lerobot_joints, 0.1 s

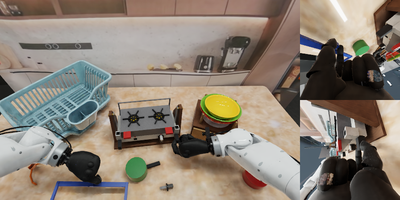R joints -58 -50 33 -60 -139 19 -65, 466 -118 57, 64 35 -69, 32 -93 -18, 14, tips 1 -140 181, -4 -159 181, -10 -140 106, 3 -137 95, 18 -130 87. L joints 36 -28 2 -85 107 -29 60, 304 207 57, -22 1 -98, 1 -100 -1, 12, tips 1 142 177, 1 165 174, -15 141 92, 4 140 85, 17 139 82. Camera 92 -13 692, 70 2 -71, 2 -100 -1
{"right_j1.pos": -57.6, "right_j2.pos": -50.3, "right_j3.pos": 32.6, "right_j4.pos": -60.0, "right_j5.pos": -138.5, "right_j6.pos": 18.9, "right_j7.pos": -65.4, "right_grip.pos": 15, "right_thumb_x.pos": 1.2, "right_thumb_y.pos": -139.7, "right_thumb_z.pos": 181.1, "right_index_x.pos": -3.6, "right_index_y.pos": -159.1, "right_index_z.pos": 181.0, "right_middle_x.pos": -9.6, "right_middle_y.pos": -140.3, "right_middle_z.pos": 105.7, "right_ring_x.pos": 3.1, "right_ring_y.pos": -137.3, "right_ring_z.pos": 94.9, "right_little_x.pos": 18.3, "right_little_y.pos": -130.3, "right_little_z.pos": 87.4, "left_j1.pos": 36.2, "left_j2.pos": -27.6, "left_j3.pos": 2.3, "left_j4.pos": -85.2, "left_j5.pos": 106.8, "left_j6.pos": -29.0, "left_j7.pos": 59.7, "left_grip.pos": 12, "left_thumb_x.pos": 1.3, "left_thumb_y.pos": 142.4, "left_thumb_z.pos": 177.5, "left_index_x.pos": 1.3, "left_index_y.pos": 164.7, "left_index_z.pos": 173.8, "left_middle_x.pos": -14.6, "left_middle_y.pos": 140.8, "left_middle_z.pos": 92.0, "left_ring_x.pos": 3.7, "left_ring_y.pos": 140.2, "left_ring_z.pos": 85.1, "left_little_x.pos": 17.1, "left_little_y.pos": 139.1, "left_little_z.pos": 81.5}

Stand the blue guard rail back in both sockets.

{"right_j1.pos": -57.6, "right_j2.pos": -50.3, "right_j3.pos": 32.6, "right_j4.pos": -60.0, "right_j5.pos": -138.5, "right_j6.pos": 18.9, "right_j7.pos": -65.4, "right_grip.pos": 0, "right_thumb_x.pos": 1.0, "right_thumb_y.pos": -139.9, "right_thumb_z.pos": 181.1, "right_index_x.pos": -3.6, "right_index_y.pos": -159.1, "right_index_z.pos": 181.0, "right_middle_x.pos": -9.6, "right_middle_y.pos": -140.3, "right_middle_z.pos": 105.7, "right_ring_x.pos": 3.1, "right_ring_y.pos": -137.3, "right_ring_z.pos": 94.9, "right_little_x.pos": 18.3, "right_little_y.pos": -130.3, "right_little_z.pos": 87.4, "left_j1.pos": 34.0, "left_j2.pos": -17.8, "left_j3.pos": -0.6, "left_j4.pos": -99.2, "left_j5.pos": 107.4, "left_j6.pos": -26.1, "left_j7.pos": 53.5, "left_grip.pos": 0, "left_thumb_x.pos": 1.3, "left_thumb_y.pos": 142.3, "left_thumb_z.pos": 177.5, "left_index_x.pos": 1.3, "left_index_y.pos": 164.7, "left_index_z.pos": 173.8, "left_middle_x.pos": -14.6, "left_middle_y.pos": 140.8, "left_middle_z.pos": 92.0, "left_ring_x.pos": 3.7, "left_ring_y.pos": 140.2, "left_ring_z.pos": 85.1, "left_little_x.pos": 17.1, "left_little_y.pos": 139.1, "left_little_z.pos": 81.5}
